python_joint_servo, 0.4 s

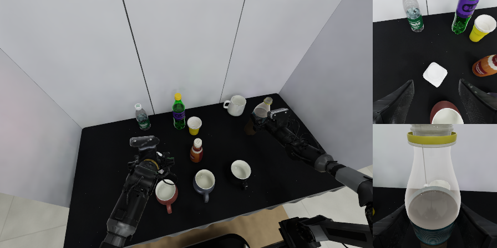R joints 3 85 -44 -7 -19 6, 438 -290 193, 96 6 -29, 6 -100 1, 62. L joints -29 76 -68 18 52 -28, 335 187 206, 59 -7 -81, -12 -99 0, 67. Camera 85 127 758, 55 -13 -82, -23 -97 0
right.servo_j([0.046, 1.479, -0.776, -0.129, -0.339, 0.097])
right.gripper.move(0.062)
left.servo_j([-0.497, 1.328, -1.193, 0.306, 0.902, -0.486])
left.gripper.move(0.067)

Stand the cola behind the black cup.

right.servo_j([0.172, 1.409, -0.749, -0.162, -0.294, 0.133])
right.gripper.move(0.021)
left.servo_j([-0.350, 1.202, -1.091, 0.196, 0.893, -0.354])
left.gripper.move(0.068)
